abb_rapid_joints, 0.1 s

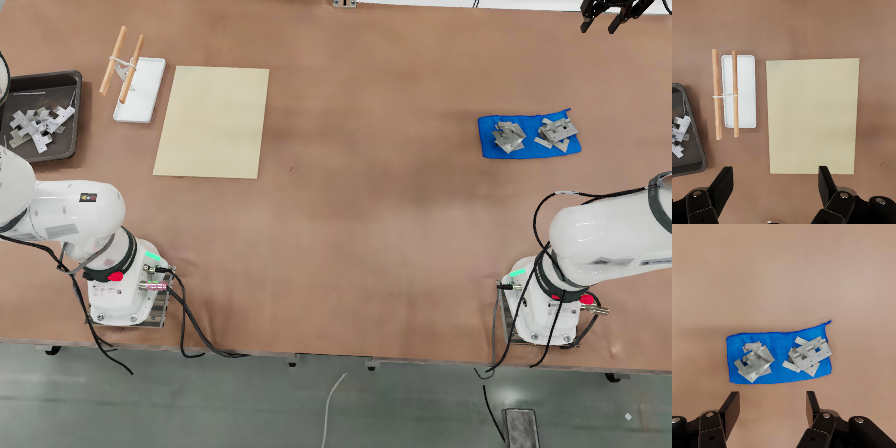R joints -1 -3 -6 -111 1 105 -8, 523 -587 351, -7 2 -100, 1 -100 -2, 62. L joints 4 -7 -13 -100 1 94 -7, 518 463 457, -1 3 -100, 0 -100 -3, 76. Camera -285 1 1067, 37 0 -93, 4 -100 2
T_ROB_R: MoveAbsJ [-1.0,-3.5,-6.0,-111.3,0.8,105.0,-8.1], vmax, fine, tool0;
T_ROB_R: g_MoveTo 62.4;
T_ROB_L: MoveAbsJ [4.3,-6.7,-12.5,-100.2,1.2,93.6,-7.3], vmax, fine, tool0;
T_ROB_L: g_MoveTo 76.2;

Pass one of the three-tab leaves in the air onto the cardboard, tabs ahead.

T_ROB_R: MoveAbsJ [-1.1,-8.5,-5.9,-122.0,-0.1,112.2,-7.9], vmax, fine, tool0;
T_ROB_R: g_MoveTo 62.9;
T_ROB_L: MoveAbsJ [3.6,-13.2,-12.9,-110.8,-1.1,98.9,-8.5], vmax, fine, tool0;
T_ROB_L: g_MoveTo 75.7;
